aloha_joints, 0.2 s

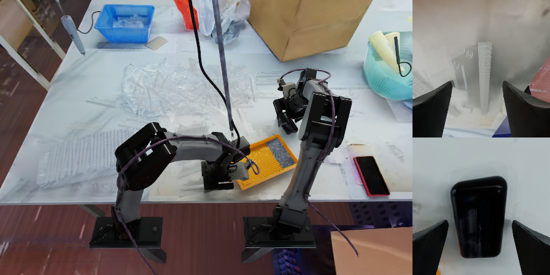R joints -15 126 95 -44 -11 -32, 439 -356 22, 30 11 -95, 32 -95 -1, 78. L joints -60 112 71 -51 0 24, 165 -8 13, 0 2 -100, -99 -11 0, 62. Camera -173 -2 838, 54 0 -84, 0 -100 0
[-1.048, 1.948, 1.246, -0.885, -0.006, 0.414, 0.71, -0.261, 2.191, 1.656, -0.764, -0.185, -0.561, 0.89]

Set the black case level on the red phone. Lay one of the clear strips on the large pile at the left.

[-1.044, 1.959, 1.241, -0.875, -0.007, 0.413, 0.67, -0.261, 2.191, 1.655, -0.764, -0.185, -0.561, 0.84]
